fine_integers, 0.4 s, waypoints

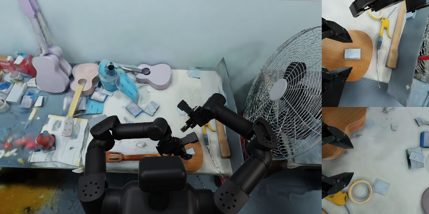R 465 -161 118, 17 20 -97, 77 -64 0, 65. L 294 -156 156, 17 -50 -85, -95 -33 0, 67. Camera -44 1 1249, 49 0 -87, 3 -100 1
46469,-16051,11824,-27240,-12793,-3588,6538,29406,-15644,15553,22409,-15981,6373,6663

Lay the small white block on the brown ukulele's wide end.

46458,-16054,11822,-27238,-12807,-3597,6556,29504,-15627,15760,22391,-16005,6454,6730
